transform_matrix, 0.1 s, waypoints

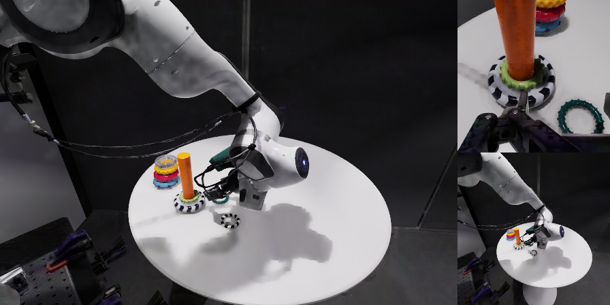R 575 4 72, -11 81 -58, 99 14 2, 81. Camera 195 -488 541, 59 65 -48, 74 -68 -1
matrix: -0.100 0.989 -0.105 0.575 0.571 0.144 0.808 0.004 0.815 0.021 -0.579 0.072; gripper: 0.081

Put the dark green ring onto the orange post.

matrix: -0.113 0.981 -0.158 0.613 0.567 0.194 0.800 -0.009 0.816 0.001 -0.578 0.028; gripper: 0.080
